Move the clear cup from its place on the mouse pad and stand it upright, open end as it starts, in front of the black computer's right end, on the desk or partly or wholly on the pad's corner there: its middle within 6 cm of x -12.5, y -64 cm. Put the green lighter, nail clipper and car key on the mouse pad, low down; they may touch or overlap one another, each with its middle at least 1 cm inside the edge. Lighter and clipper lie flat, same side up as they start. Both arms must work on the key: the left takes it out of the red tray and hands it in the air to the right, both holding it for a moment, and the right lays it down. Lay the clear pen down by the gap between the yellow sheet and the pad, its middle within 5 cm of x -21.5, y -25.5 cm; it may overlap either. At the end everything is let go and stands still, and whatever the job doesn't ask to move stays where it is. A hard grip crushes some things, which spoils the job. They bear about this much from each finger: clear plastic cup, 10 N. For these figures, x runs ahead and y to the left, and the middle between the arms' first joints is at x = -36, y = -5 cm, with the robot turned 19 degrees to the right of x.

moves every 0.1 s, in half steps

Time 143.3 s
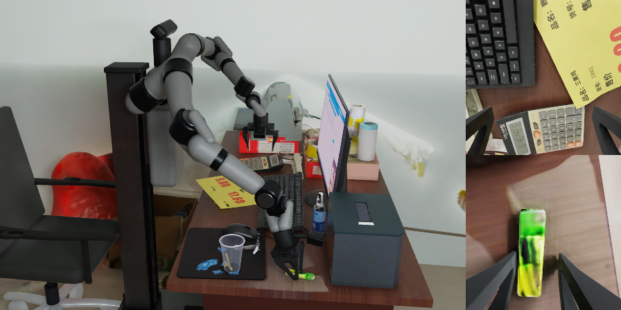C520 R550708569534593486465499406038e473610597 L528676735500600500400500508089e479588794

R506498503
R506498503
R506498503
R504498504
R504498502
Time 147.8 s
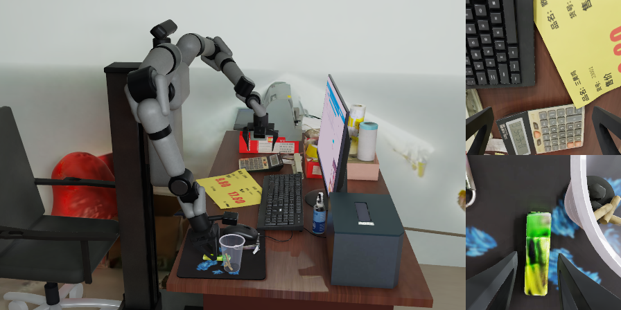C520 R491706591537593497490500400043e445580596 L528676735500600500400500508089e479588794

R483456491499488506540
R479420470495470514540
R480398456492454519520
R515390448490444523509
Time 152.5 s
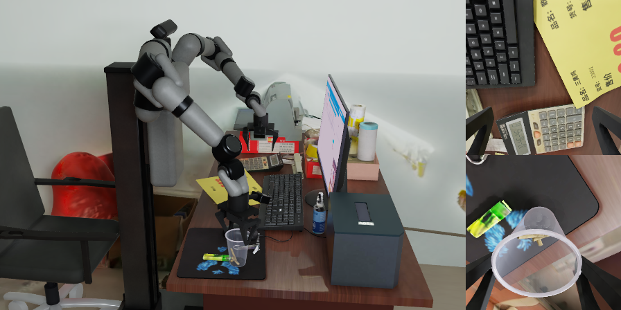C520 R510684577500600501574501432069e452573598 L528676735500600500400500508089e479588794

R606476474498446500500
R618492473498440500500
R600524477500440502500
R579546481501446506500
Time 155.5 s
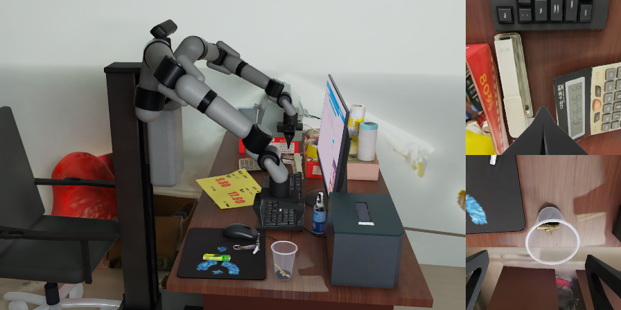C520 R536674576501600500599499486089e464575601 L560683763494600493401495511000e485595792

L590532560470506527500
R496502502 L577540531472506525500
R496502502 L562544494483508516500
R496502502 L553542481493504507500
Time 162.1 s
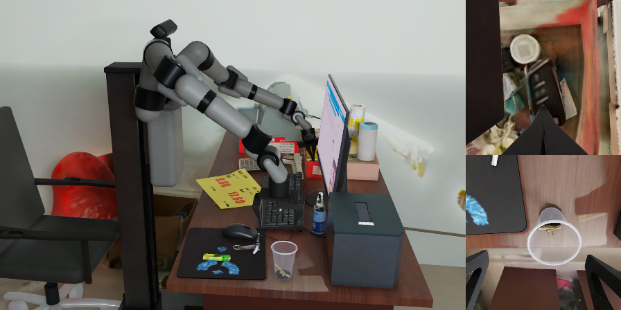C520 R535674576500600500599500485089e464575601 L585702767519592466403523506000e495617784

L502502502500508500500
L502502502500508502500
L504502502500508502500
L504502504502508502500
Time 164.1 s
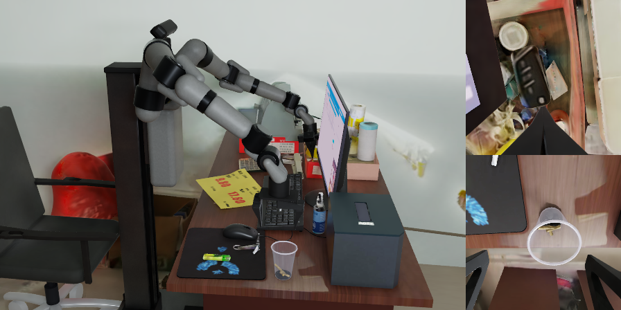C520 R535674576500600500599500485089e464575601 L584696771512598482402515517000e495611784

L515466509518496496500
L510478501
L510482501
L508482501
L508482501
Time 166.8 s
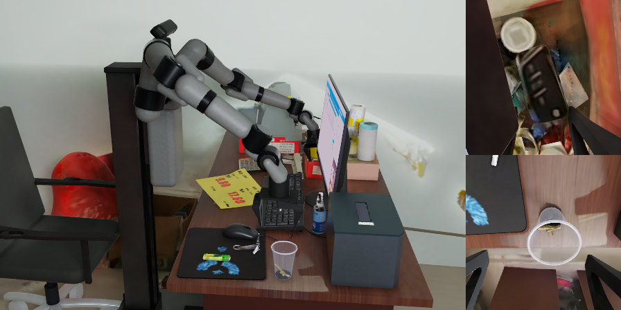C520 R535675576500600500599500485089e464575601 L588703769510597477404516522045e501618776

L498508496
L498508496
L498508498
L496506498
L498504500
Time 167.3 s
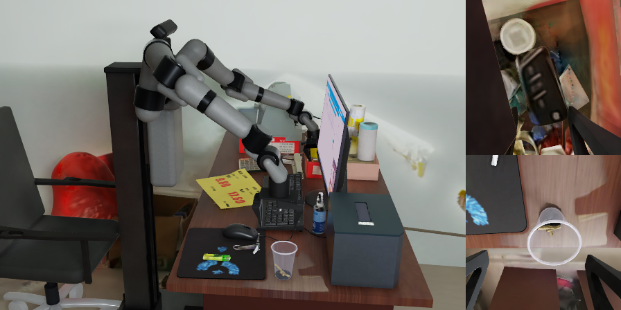C520 R535675576500600500599500485089e464575601 L588704769511597477404516523045e501618776

hold
hold
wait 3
L498502500500500500460
L498502500500500500460
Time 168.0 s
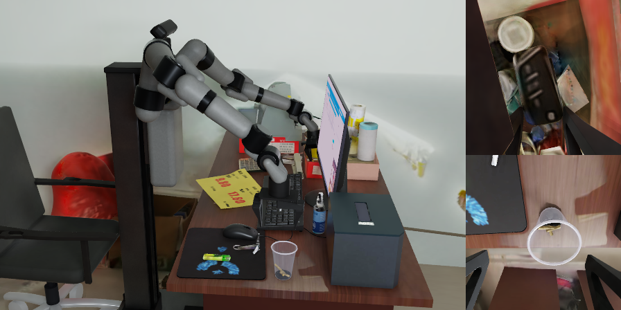C520 R535675576500600500599500485089e464575601 L588704769511597477404516523035e501619776

L500498500500498500465
L500498500500498500465
L500498498500500500465
hold
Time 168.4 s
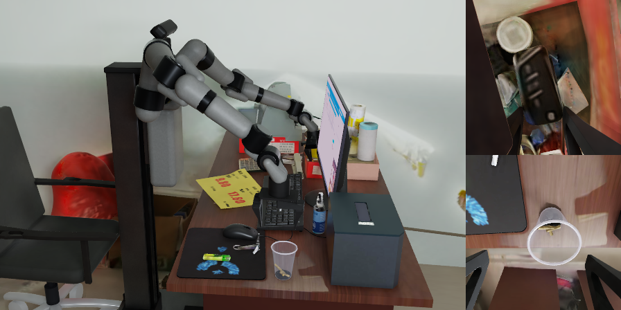C520 R535675576500600500599500485089e464575601 L588704769511597477404516523035e501618777

hold
R500500518502500500466 L500482504
R499500538506500499466 L497464508
R498500570514498499478 L493440517498500500490
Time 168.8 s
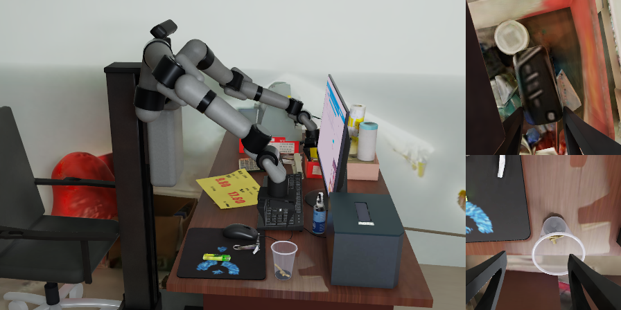C520 R534675582499600503599501486054e463574601 L586702768510596475404515523035e499616779

R500496584520500496500 L494422521496500498490
R497496601532500493500 L483422516494502499490
R498496609539500492500 L471432509494504501490
R496496615549498492500 L449446497490506503490
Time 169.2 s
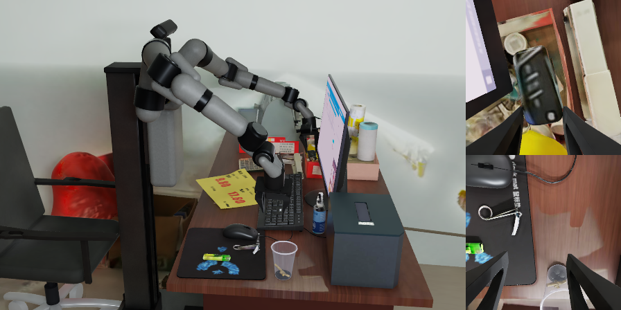C520 R533674602502596527599501486053e460574600 L581690769509595469404517524035e493608787

R497498619555498491500 L439450489488506503490
R495500619559498491500 L419446473482508504490
R492500615559498491500 L404450458476510504490
R494502617555500491500 L406452438472512505490
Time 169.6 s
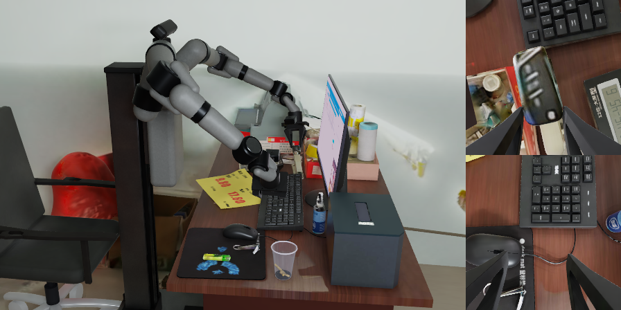C520 R532674626507578563599500488053e460579598 L563682761502589455405516527035e483598794

R494502617549500492500 L415458425472512503490
R495500619542498494500 L431474404478510500490
R497498623538498495500 L444486387482508500490
R497496627532498493500e518538496 L457494379492504499490
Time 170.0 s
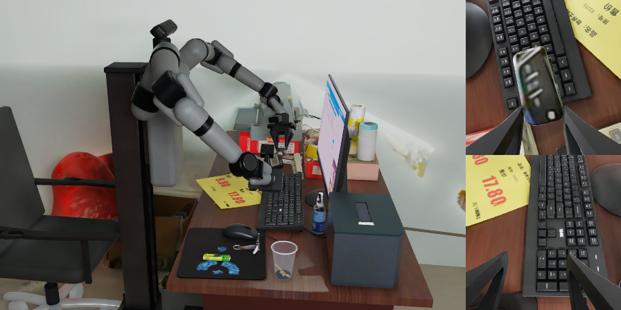C520 R531674649510557582599500488053e463585597 L548679741497582443406518530035e478593796

R495496625528498495500e520540498 L465498379
R495500619516498499500 L465500377
R494504617508500499500 L460502373
R492500613 L456500386
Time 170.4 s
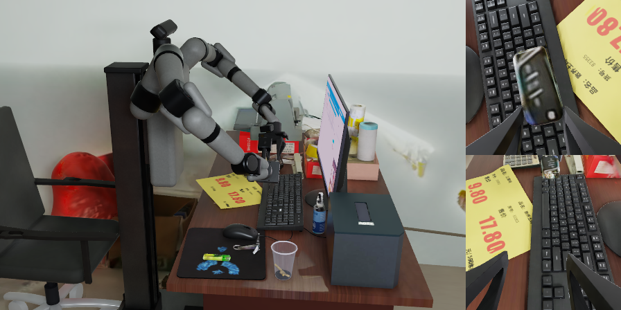C520 R530673672511547587599500488053e468591598 L538681717497582443406517529035e480595795

R495496601 L454496396
R500498572 L465490425
R501498556 L473486444
R499500528 L492488475
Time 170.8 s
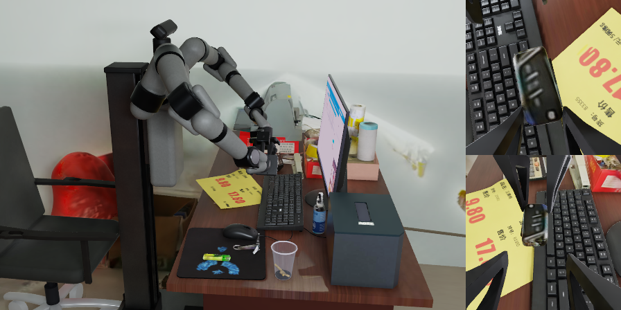C520 R529673685510547588599500488053e473593600 L530681704497582442406517530035e482598793

R499498512 L503492492
L510494497
L508494497
L506494497
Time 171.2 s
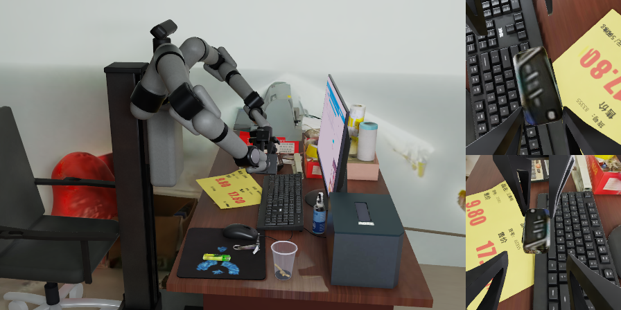C520 R529673686510547588599500489053e473593600 L531680703498582442406518530035e482598793

L504498500
hold
hold
hold
R499510512503498492500
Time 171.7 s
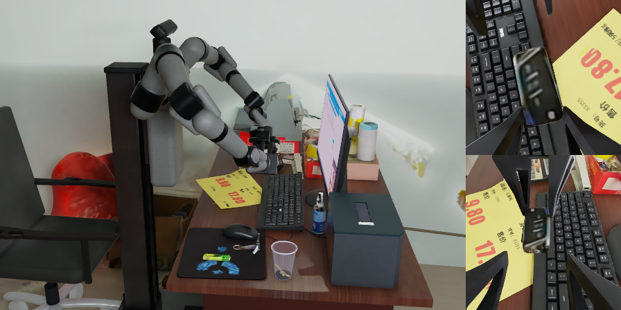C520 R529673686511547588599499488053e473593600 L531680703498582443407519530035e482598793

R498518522506496481500
R498524540509496485500
R504526542506500495500
R506520540
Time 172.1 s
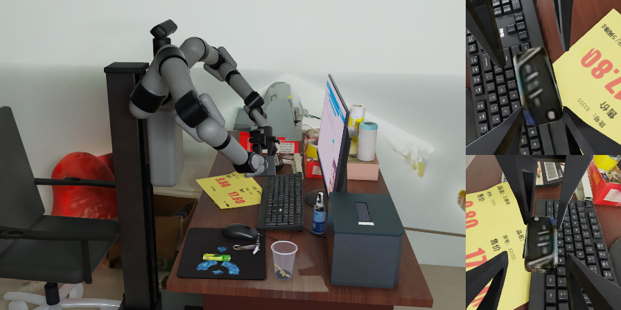C520 R528677693512542590599491490053e477599602 L531680703498582443407519530035e482598793

R509516531
R507512513
R504506504
R506504497
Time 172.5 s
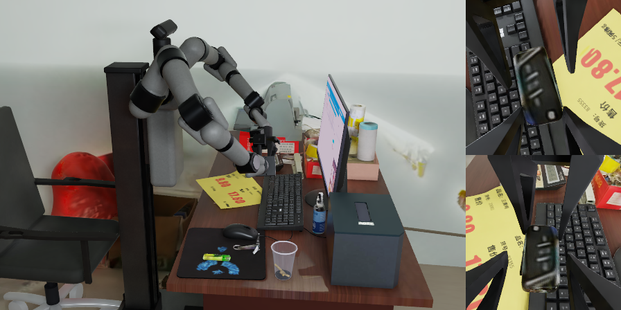C520 R529678696512542590599491490053e479602603 L531680703498582443407519530035e482598793

R506504497
R506502495
R506502495
R504502498
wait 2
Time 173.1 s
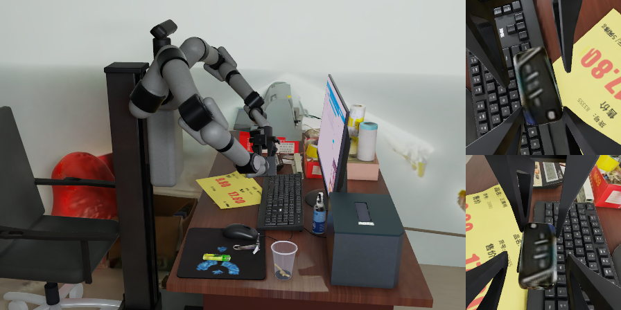C520 R529679696513542590599491490053e479602603 L531680703498582443407519530035e482598793

hold
hold
R500500500500500500460
R500500500500500500460
R500500500500500500460
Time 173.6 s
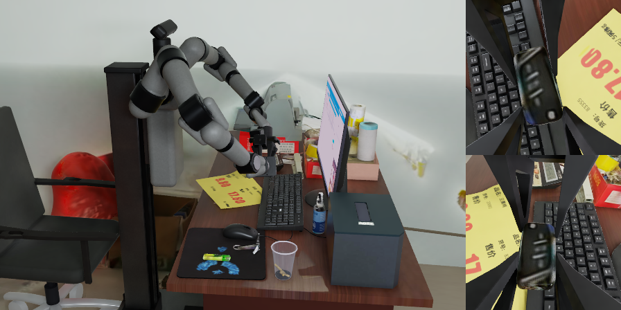C520 R530679696513542590599491490032e479602603 L531680703498582443407519530035e482598793

R500500500500500500469
R500500500500500500469
R500500500500500500469
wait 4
L500498500500500502517
L500498500500500502517
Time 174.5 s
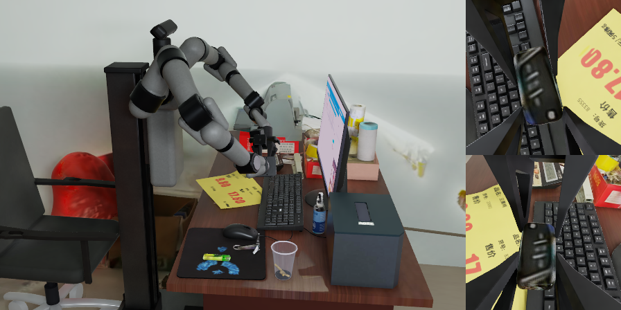C520 R530679696513542590599491490032e479602603 L531680703498582443407519530041e482598793

L500498500500500500516
hold
hold
hold
R490506477 L501490516
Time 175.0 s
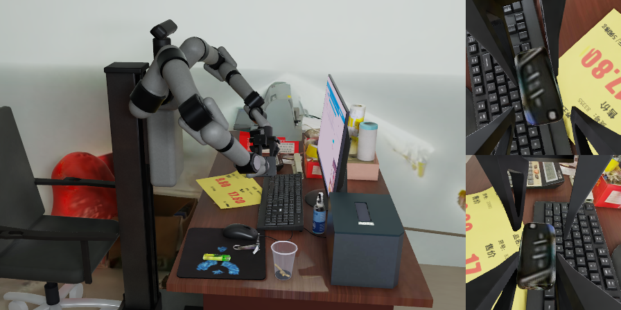C520 R530679696513542590599491490032e478601603 L531680703498582443407519530050e482597793

R480510454 L503480532
R460522415 L504466550
R444532391 L501460558
R429536378 L502458562
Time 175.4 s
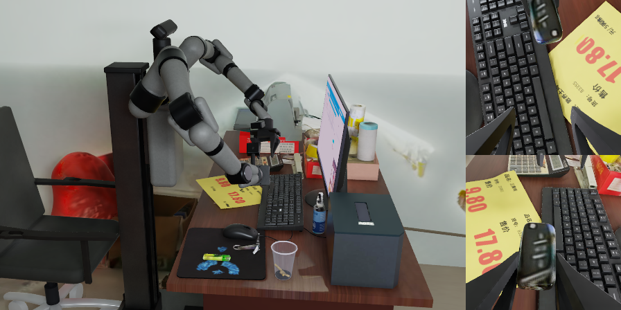C520 R522682680513541590599490490032e471600599 L532674712498582443406519530050e477590796

R427532376 L502460564
R421530377 L503466552
R417530377 L502474544
R411526382496500504490 L500486524
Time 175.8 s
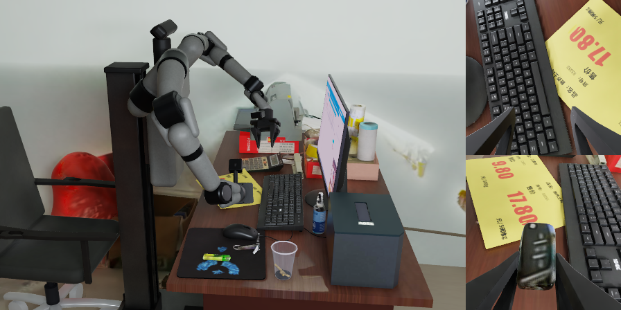C520 R508688657514542590599490490032e462598595 L532668721498582443407519530050e471583797

R409526384497502506490 L501496512
R413528383497504510490
R415534381495506514490
R438548391497506512490
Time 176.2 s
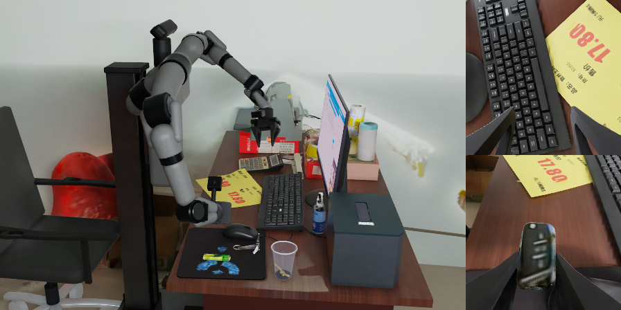C520 R491695633513546588599497487032e456599593 L532668722498582443406519530050e470583797

R465556399497506508490
R486556433499504506490e504566500
R493548466
R497526490
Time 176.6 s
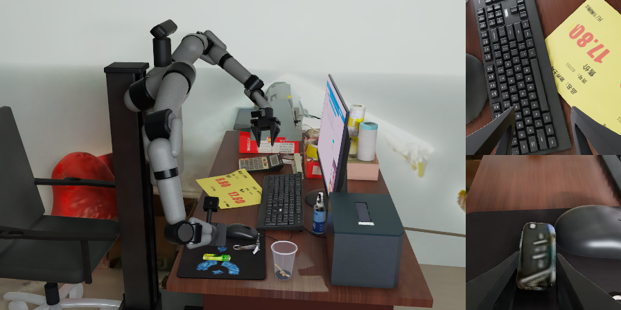C520 R490705620514548587599499484032e457609593 L532667722498582443407519530050e470583797

R494512501
R494500505
R494498503
R494498505
R494498505
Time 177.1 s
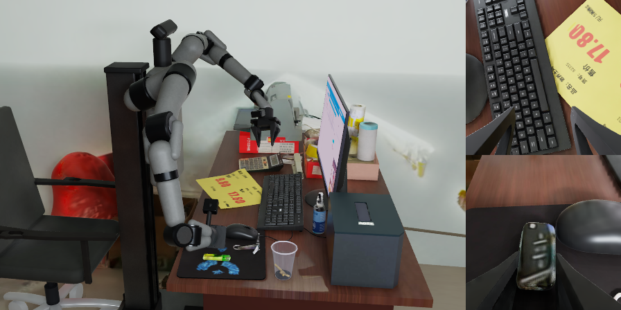C520 R490705619514547587599499484032e457611593 L532667722498582443407519530050e470583797

hold
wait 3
R500500500502500500517
R500500500502500500517
R502500500500500500516
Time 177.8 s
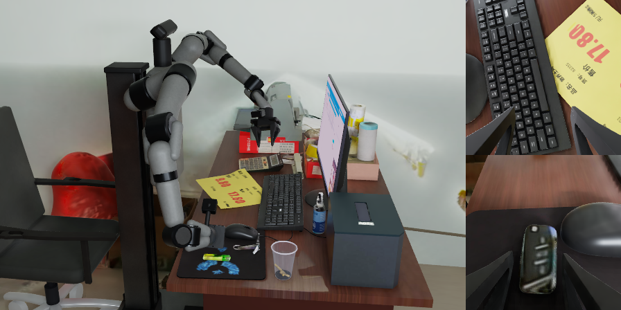C520 R488705620513546588599500485046e457611593 L532667722498582443407519530050e470583797

R504500498
R504500498
hold
hold
R499484490 L506508524506504501467
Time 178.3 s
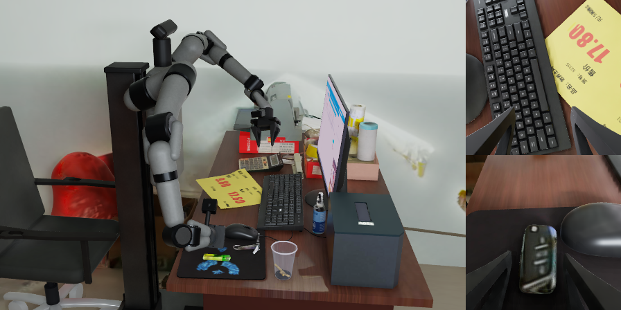C520 R489705620513546588599500485047e456610593 L532667723497582443407518531044e470583797

R498466482 L514518547514508501467
R497438466 L530534588530516499479
R492420457 L534542607542526500500
R492412451 L539548623554534501500
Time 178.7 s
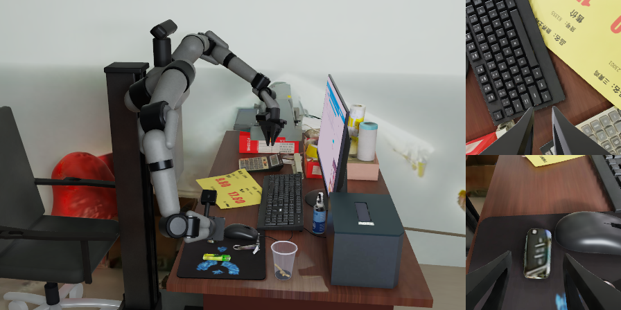C520 R488694614513547588599500485047e453602592 L539674742491593465412509546016e473584796

R492412451 L537550623560538503500
R491432465 L539552623562540502500
R492450475 L541552623562538502500
R495474490 L541552623558536503500
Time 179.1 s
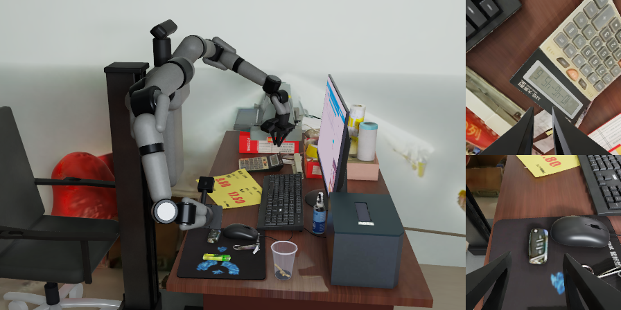C520 R487682606513548587599500485047e449593591 L547683769487598512427482566016e480591794

R498490500 L541552621553534503500
R498496504 L538550615547530504500
R498496504 L534550607540526502500
R500496504 L525540578530520501500
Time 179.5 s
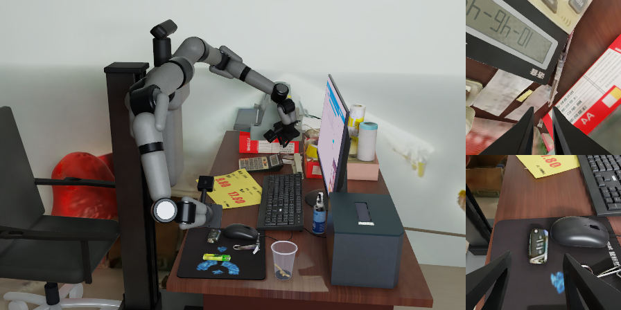C520 R487681606513547587599500485047e449592591 L554691793490589545441458569016e487598791

R501496506 L519532557522514502500
R500498504 L514518523510510501500
L506510501
L501506494
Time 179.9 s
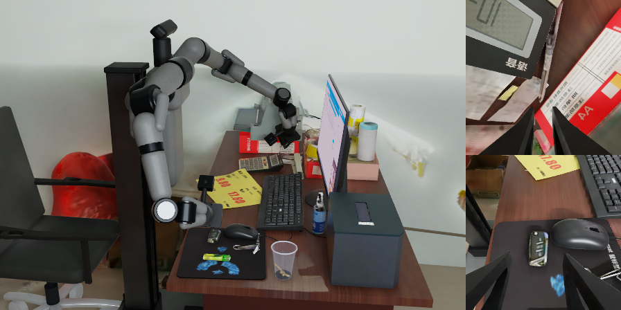C520 R487681607513547587599500485047e449592591 L556694798492585552445452569016e489602790

L502504496
L502504496
L502504496
L502504498
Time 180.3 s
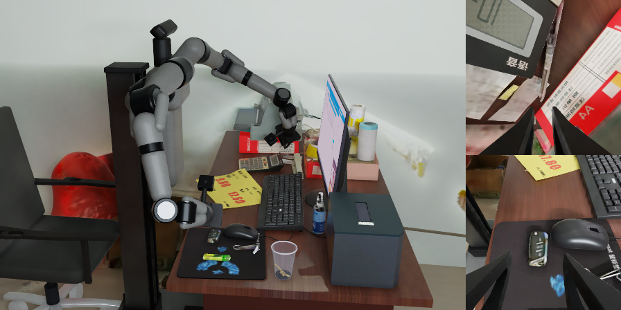C520 R487681607513547587599500485047e449592591 L556694798492585552445453569016e489602790

L502502498
hold
hold
hold
L511492489491492495483
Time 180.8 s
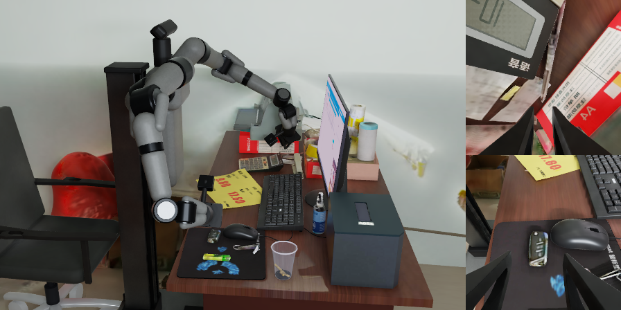C520 R487681607513547587599500485047e449592591 L557694798492585552445453569011e489602790

L522484480483484491483
L551468463470470485494
L572460457464462481500
L582462450458458478500
